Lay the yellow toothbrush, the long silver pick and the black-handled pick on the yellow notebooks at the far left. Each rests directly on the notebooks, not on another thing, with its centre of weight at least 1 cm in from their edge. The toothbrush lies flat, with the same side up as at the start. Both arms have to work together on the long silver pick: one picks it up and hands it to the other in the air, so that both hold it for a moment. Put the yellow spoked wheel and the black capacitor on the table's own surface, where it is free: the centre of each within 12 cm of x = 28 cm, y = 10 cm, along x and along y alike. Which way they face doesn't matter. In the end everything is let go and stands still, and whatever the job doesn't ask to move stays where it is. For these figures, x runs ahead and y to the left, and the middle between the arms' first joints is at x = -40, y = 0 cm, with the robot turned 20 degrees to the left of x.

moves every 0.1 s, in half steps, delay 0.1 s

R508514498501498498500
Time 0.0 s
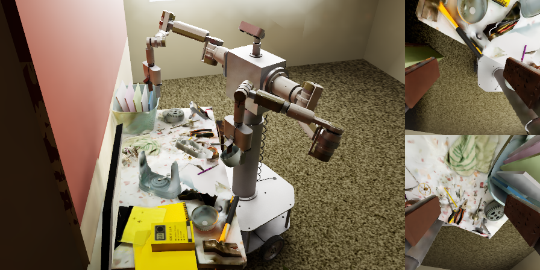C535 R429745709503600503444499583084 L535743558499600501446499584084

R521528495505494496500
R538558490510490492493
R555584484514486490493
R565600483515482488486
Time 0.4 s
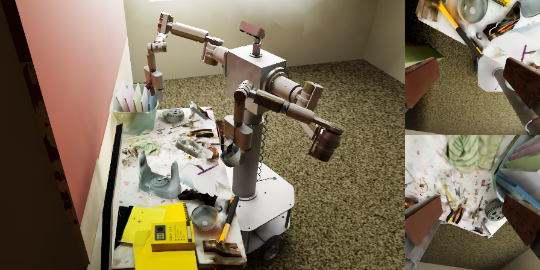C535 R436756707507599509439497579077 L535743558499600501446499584084

R568606481516480487488
R571608481517480485483
R573608482516482484485
R573608482514482483481
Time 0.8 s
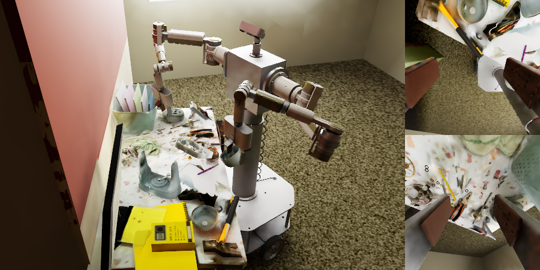C535 R449779703514597522428495569051 L535743558499600501446499584084

R571608481514482483484
R570608482514482483486
R572608483514482483489
R566600485513484485500
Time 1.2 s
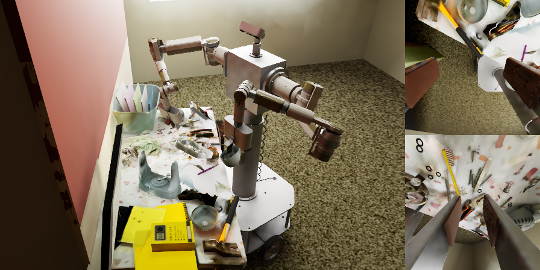C535 R461799699520593532420497560026 L535743558499600501446499584084

R561590486510486485500
R540568491507492490500
R521546497503496495500
R513528499
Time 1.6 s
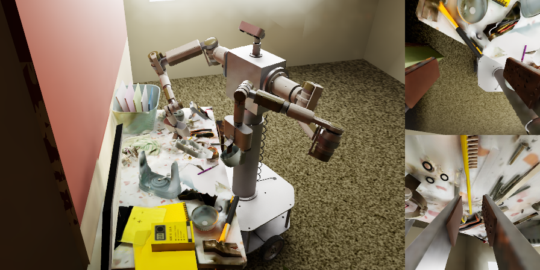C535 R470817696525588540415500553024 L535743558499600501446499584084

R509516501
R504506501
R504502501
hold
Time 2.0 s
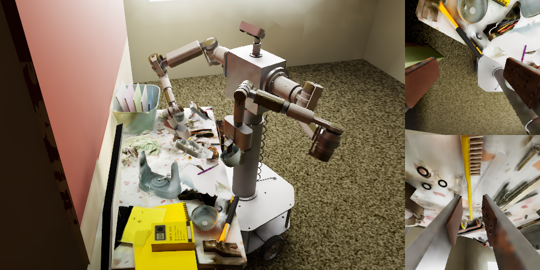C535 R471819696525588540415500553024 L535743558499600501446499584084

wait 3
R504502498
R503506495500496500500
R502510497
R504514498
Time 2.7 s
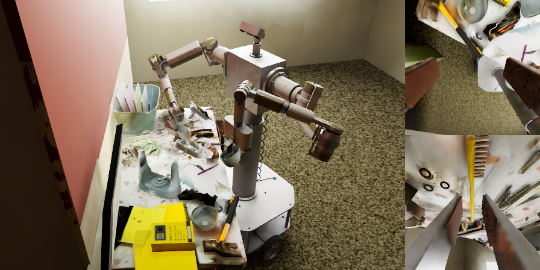C535 R471821696524588540414500552024 L535743558499600501446499584084

R503512499
R502508501
R502504501500500500476
R502500501500500500476
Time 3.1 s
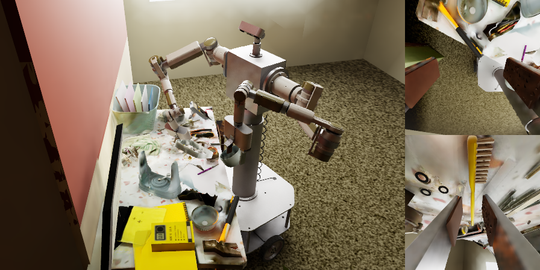C535 R471822696524588540414500552015 L535743558499600501446499584084

R500500500500500500495
R501500498500500500495
R501500498500500500495
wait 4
R502492494 L495500514500506500500
R505482486 L488502528502510501500
R509462470498510503495 L474504560503522499494
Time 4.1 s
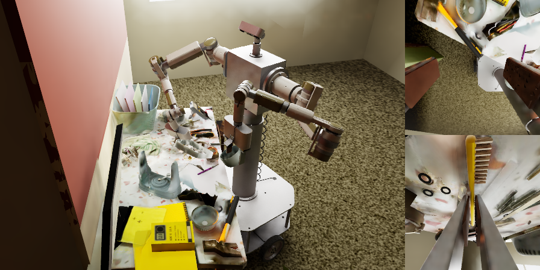C535 R472821694524588540414500551006 L534743560499600502448498585084

R512446457495522507495 L463504586503532499494
R514432451493536510495 L456504603504538501490
R519426447492548512495 L455506612503542502492
R521420444492556512495 L456508615502542504487
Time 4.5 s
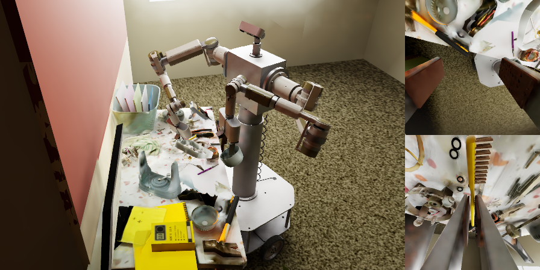C535 R476808683528592529432497573006 L525744582499600505474494596070

R519416443492562509495 L456508615503542507489
R521412441491564506495 L457510616502542508485
R519414443493564503495 L460510616500542510488
R521412441494564498495 L460512616499542512485
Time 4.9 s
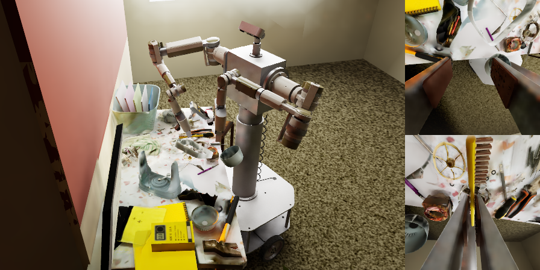C535 R482789670534594508476500597005 L515746607495599509506492599047

R522414443495566497495 L461512614498542511487
R521416444497564493495 L461514614497540512491
R520416446497562491495 L460516616497540515494
R516430455497550491495 L467518601497536512500
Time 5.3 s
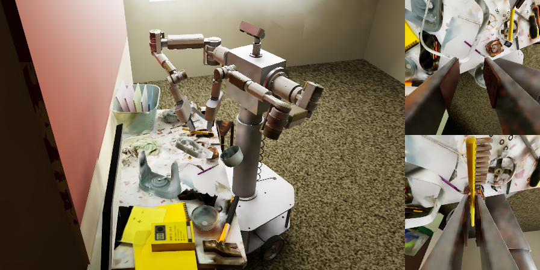C535 R487771657538592487528502596005 L506749632487599510537496593029

R512444465498540489495 L475520587497530512500
R508462474498528492495 L483524554497518508500
R506474485499518494495 L491528528499508502500
R504484491499512497495 L494520513
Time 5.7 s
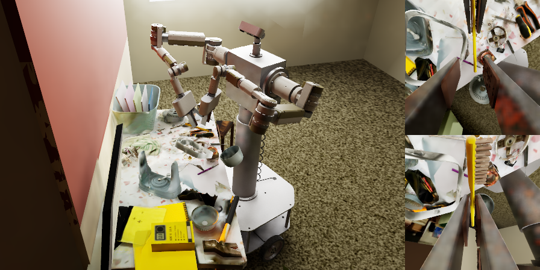C535 R490762651540589477549500587006 L502753644482598510550500586029

R502492494499506497495 L497514505
R501496498 L499508502
hold
hold
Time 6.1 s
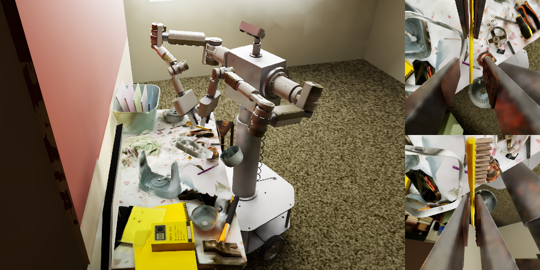C535 R490761651541588476551500586006 L501755645483598511551500586029

hold
L497506501
L497512501
L496524502
L493534503
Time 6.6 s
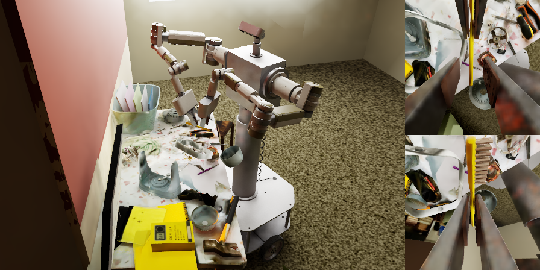C535 R490761651541588476551500586006 L500758645482598511551500586029

L497528505500502500489
L499520504500502500489
L499510502500500500480
L500502500500500500482
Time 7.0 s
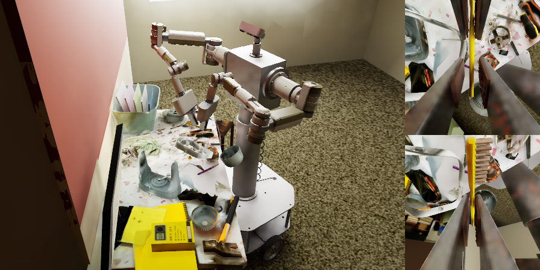C535 R490761651541588476551500586006 L500762645482598511551500586012

L500500500500500500495
L500500500500500500495
L500500500500500500495
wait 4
R500500500500500500523
R500500500500500500523
R500500500500500500511
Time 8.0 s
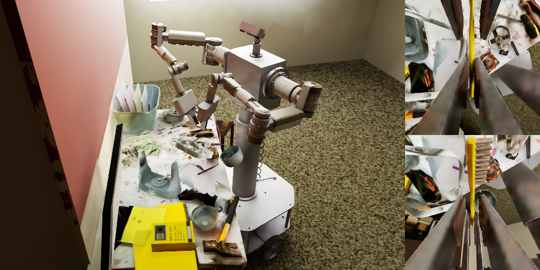C535 R490761651541588476551500586022 L500762645482598511551500586006

hold
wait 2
R496486502 L513500492
R493470503 L526500484
R491466503501502503500 L527492460499500494495
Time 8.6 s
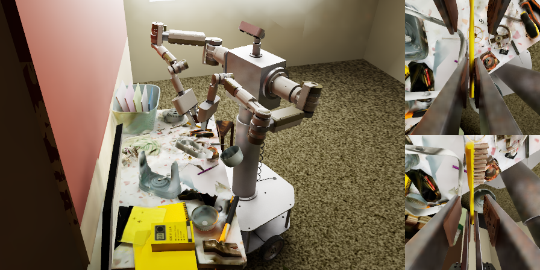C535 R490759651541588476551500586028 L501763644482598511551500586006

R488466507502502504500 L527484439498500492495
R484488509508510506500 L506480412500490493495
R482510509515518510500 L487478392500482490495
R483544515520524514515 L467488388499474494495
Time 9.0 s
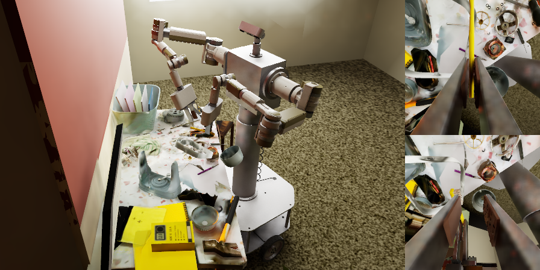C535 R486755654535591479559496581028 L505759626489599509546497589006

R480570518521530515515 L454496389500466500495
R485592521519528515521 L449506390500462500495
R486604520517528514518 L444514394502460501495
R490616518515528513521 L439524401501460503495
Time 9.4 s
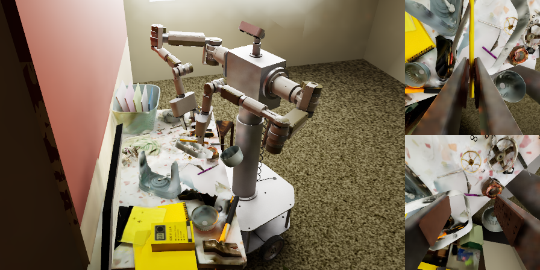C535 R481773657519597487577494563060 L493760603487599506520497598006

R496622517515526513517 L437532404501460503495
R497626512514524512511 L435544410501460503495
R499626509514522512507 L435552417502460501495
R505616506512518511500 L434562423502462501495
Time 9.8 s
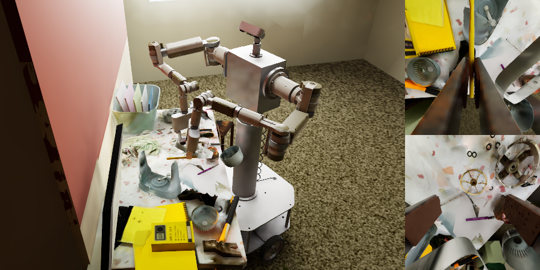C535 R478799660506600495588498547084 L479768582484599501489497599006

R512604501510512510500 L435570429500464500495
R511576502507506507500 L436578434500466500495
R517550504503502502500 L436584442500468500495
R512528503 L438590448500470500495
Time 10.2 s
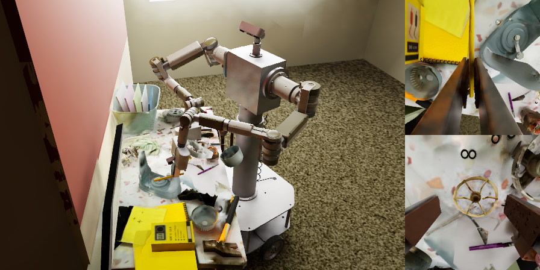C535 R480816660500600500591501541084 L464784567483599497463497593006

R508516503 L439592454497472501495
R502506501 L443596459496474499495
L445598463496474499495
L456592472496480502495
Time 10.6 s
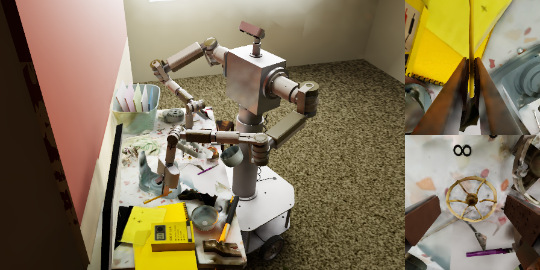C535 R480818661500600500591500541084 L451805556484598490444499583006

L465586484496486502495
L480564494498492499495
L493544503
L499528502
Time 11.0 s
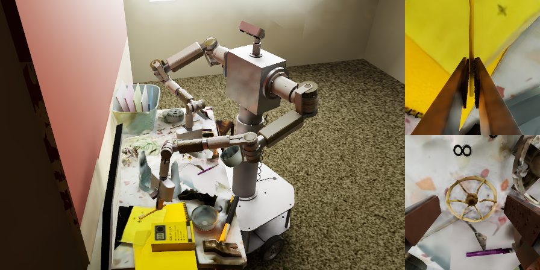C535 R480818661500600500591500541084 L447818554484598487438500578006

L499514502
L501506503500500500519
L500500500500500500519
L499500497500500500509
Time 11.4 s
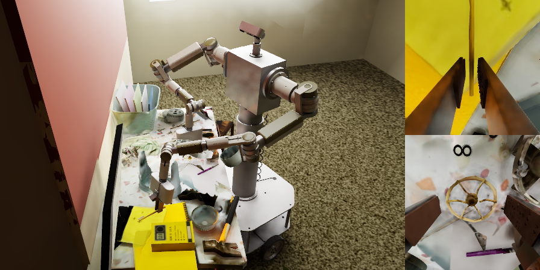C535 R480818661500600500591500541084 L446821554484598487438500578024

hold
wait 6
R499506497
R500512493
R501522496
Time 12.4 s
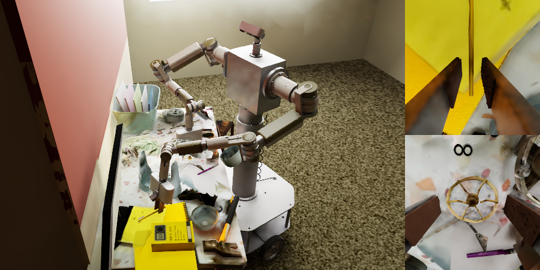C535 R480819660500600500591500541084 L446821554484598487438500579024

R501528498
R502522501
R502514501
R502506501500500500460
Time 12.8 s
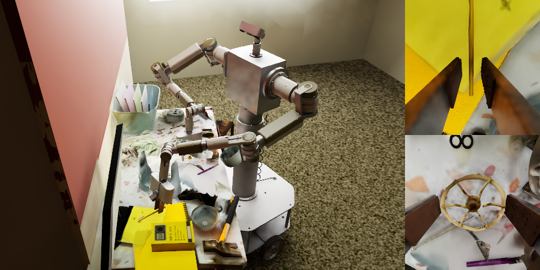C535 R480824660500600500591500541084 L446821554484598487438500579024

R503502499500500500460
R501500498500500500472
R500500500500500500490
R500500500500500500492
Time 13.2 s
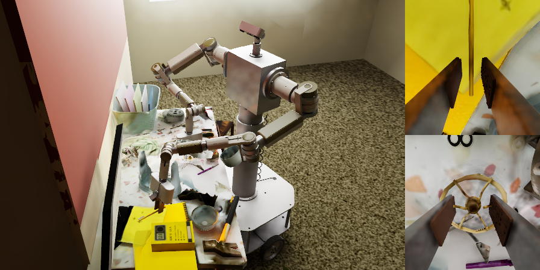C535 R480824660500600500591500541043 L446821554484598487438500579024

R500500500500500500492
R500500500500500500492
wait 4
R498492503 L502484501
R497482505 L503466499
R488474504 L519434511501502498500
R478470504 L537408523502504497500
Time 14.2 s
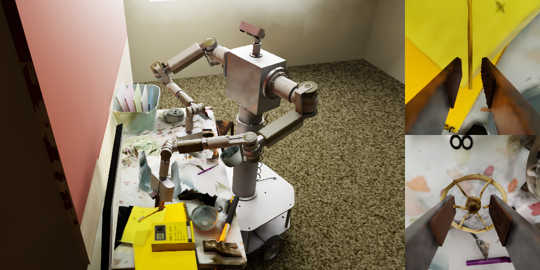C535 R480821660500600500591500541043 L449814556485598488439500579024

R456476497 L549396531502506497500
R439480490 L558394539502508497500
R422484486 L561396546505510496500
R409488481 L560398551505510496500
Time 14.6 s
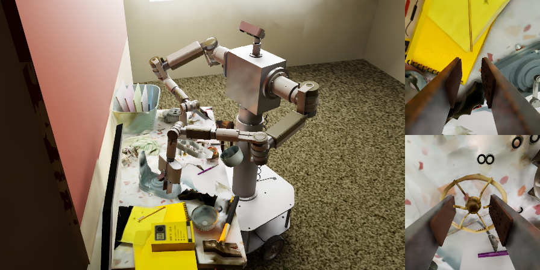C535 R468817659500600500591500542043 L461791566488599492443500583024

R407492480 L557406558503510495500
R405492479 L557412565503510495500
R405494479 L553424572505510496500
R405496479 L550432575503510495500
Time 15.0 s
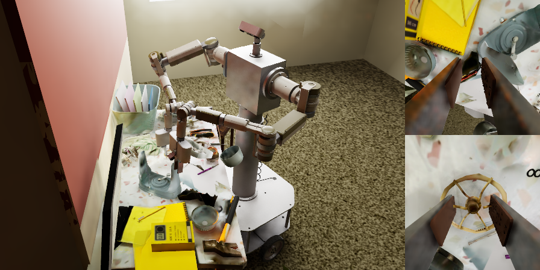C535 R447815655500600500591500542043 L473773580491600496450499586024

R410500480 L548446576503510495500
R418502478 L544458578502512497500
R434508484 L546470589503512495500
R449512487 L548478600503514495500
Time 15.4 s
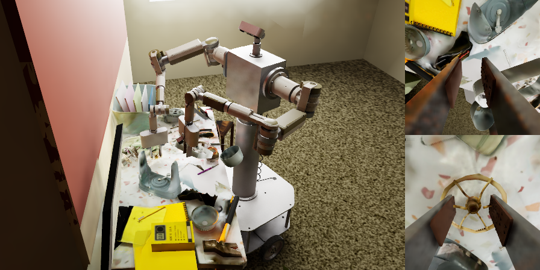C535 R429816651499600500591501541043 L484763597495600500456498590024

R468522493 L549494609503514495500
R486530495 L550508614503514495500
R496528499 L547522609503514495500
R500524500 L542530601503514495500
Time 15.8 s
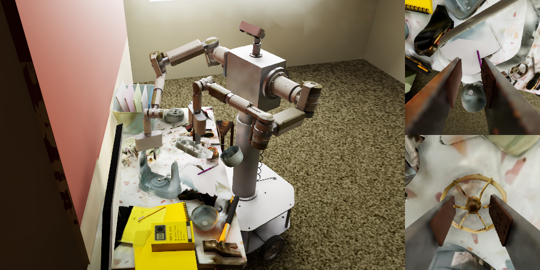C535 R425821650500600500591500541043 L494764621499600502466497594024

R500516500 L542542606505514493500
R502508501 L543552611505514493500
R502504501500500500540 L542560609503514495500
R501502498500500500540 L542566609505514496500
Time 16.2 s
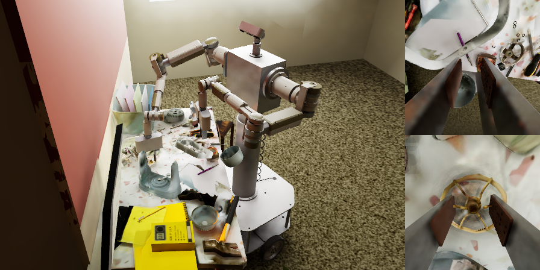C535 R425823650500600500591500541061 L503775644503600505475496597024

R500500500500500500523 L541572607506514495500
L540574605506514495500
L540576605506514495500
L540580602506512495500
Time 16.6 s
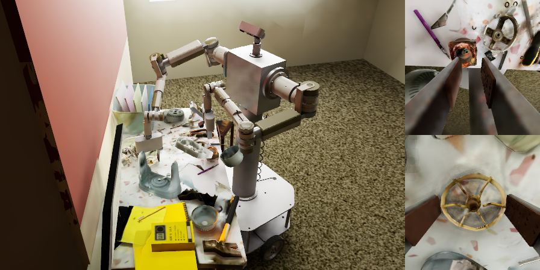C535 R425823650500600500591500541083 L511790666507599509485492599024

L538582601508512496500
L538584601508512496500
L535580591505510496500
L532576585505508496500
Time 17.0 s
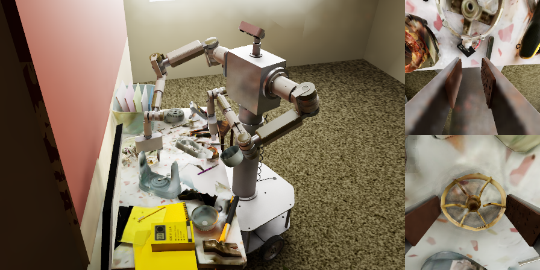C535 R425823650500600500591500541083 L517808686510599512493489599024

L524560557505506496500
L517546536504504498500
L507528514
L504516505
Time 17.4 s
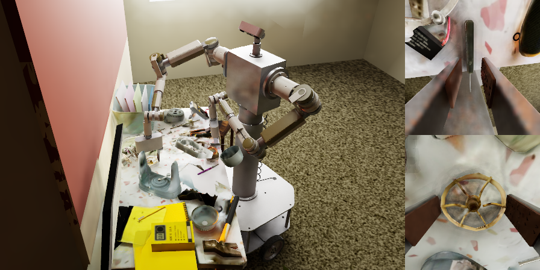C535 R425823650500600500591500541083 L521819694512598514496487599024

L502508501
hold
hold
hold
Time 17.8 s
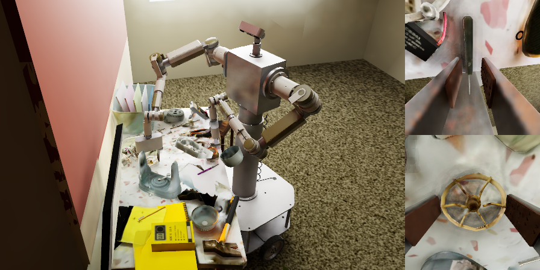C535 R425823650500600500591500541083 L521820694512598514496487599024

L497500498
L493500495501500503500
L492504497
L492508497501500503500
L497514498
L501520498
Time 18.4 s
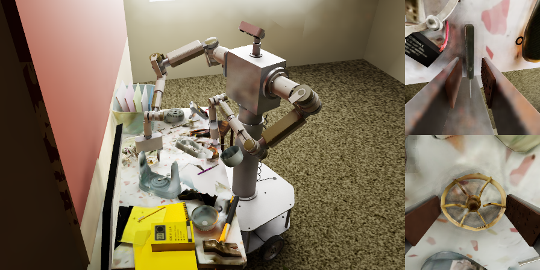C535 R425823650500600500591500541083 L519821694509599514497486599024

L502514501
L502508501
L500504500500500500476
L500502500500500500476
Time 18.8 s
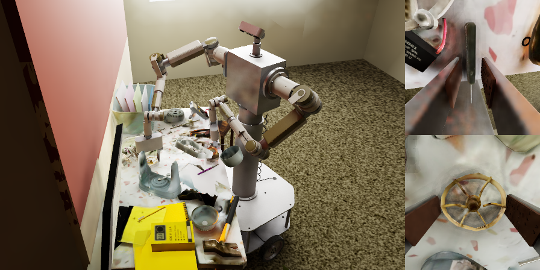C535 R425823650500600500591500541083 L519823694509599514497486599010

L500500500500500500491
L500500500500500500491
L500500500500500500491
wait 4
R500492500 L506486499
R500484500 L511470495
R501468498 L513450477497492498491
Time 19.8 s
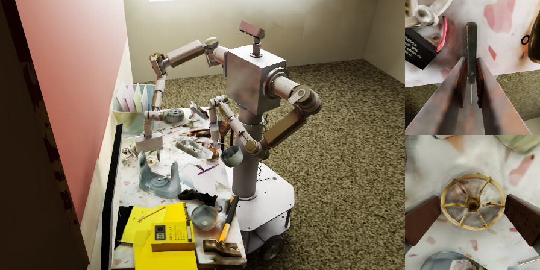C535 R425823650500600500591500541083 L520821694510598514497486599010

R501454498500502500500 L513436460495484497491
R511460498494508501500 L510424439495480497491
R520472499490512500500 L510418425492476494491
R537482503481518499500 L508416411489472495491
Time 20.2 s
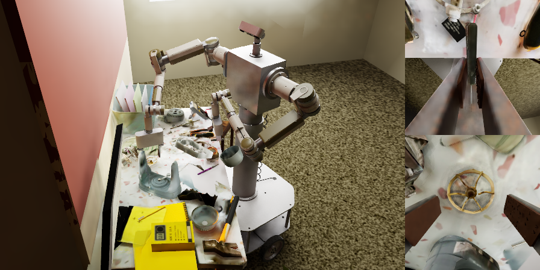C535 R428814649499600496593502536083 L524804682513599512480491598010

R555490501472526498500 L508412404491470496491
R565496503467532495474 L505416397491468496491
R576502508466536494474 L504420394491466496491
R585506507465536491472 L498428385489464498491
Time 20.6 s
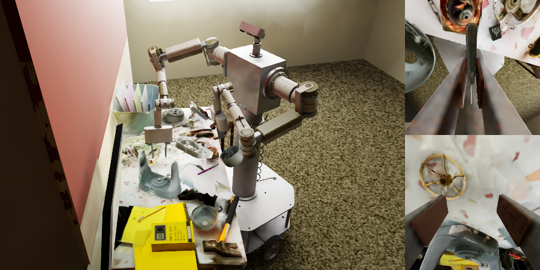C535 R442812648498596471599505510057 L527787662515599509457498590010

R585510507465534491478 L501436385491464496491
R586512505469532489483 L499448381493464495491
R590516503472530488488 L495456376494462498491
R580518499481526492500 L491472375494462498491
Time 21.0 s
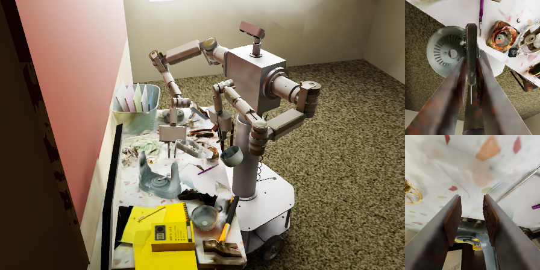C535 R458813648495587451599498486026 L527776640515599508437504577010

R579518494489520495500 L485484373496462499491
R564518491494512498500 L477498378498464499491
R550520490 L470508378500466500491
R533516494 L462518385501470503491
